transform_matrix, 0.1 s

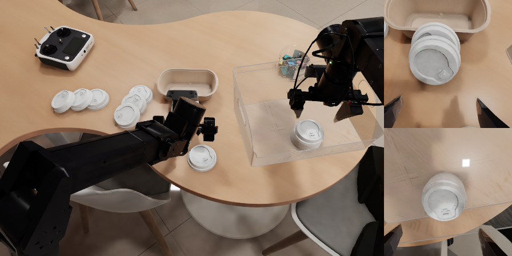R 427 -279 114, -1 0 -100, -12 -99 0, 87. L 450 52 56, 70 -5 -71, -7 -100 0, 87. Camera 2 2 699, 56 4 -83, 1 -100 -5
right matrix: 0.993 -0.118 -0.007 0.427 -0.118 -0.993 -0.001 -0.279 -0.006 0.001 -1.000 0.114; gripper: 0.087
left matrix: 0.707 -0.069 0.704 0.450 -0.048 -0.998 -0.051 0.052 0.706 0.002 -0.708 0.056; gripper: 0.087

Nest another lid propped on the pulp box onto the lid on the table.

right matrix: 0.993 -0.119 -0.007 0.427 -0.119 -0.993 -0.001 -0.279 -0.006 0.002 -1.000 0.114; gripper: 0.088
left matrix: 0.654 -0.070 0.753 0.460 -0.035 -0.997 -0.063 0.054 0.755 0.015 -0.655 0.065; gripper: 0.088
